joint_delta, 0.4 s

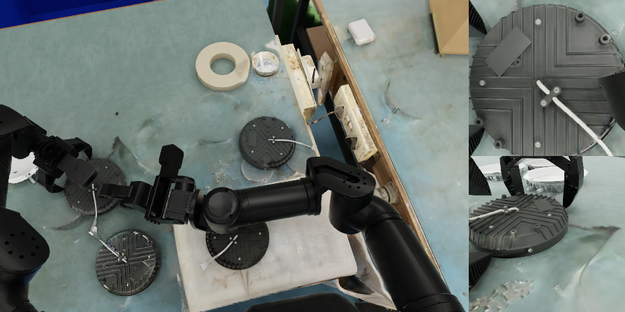R joints 112 -176 -91 -90 -154 -20 -30, 450 293 29, 36 76 -54, -23 -49 -84, 64. L joints 70 147 27 -43 20 -48 -51, 552 391 -16, 3 3 -100, -69 73 1, 94. Camera 155 54 889, 36 -9 -93, -23 -97 0

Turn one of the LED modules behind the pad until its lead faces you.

R503507501487503495502498 L517508507533510480494500
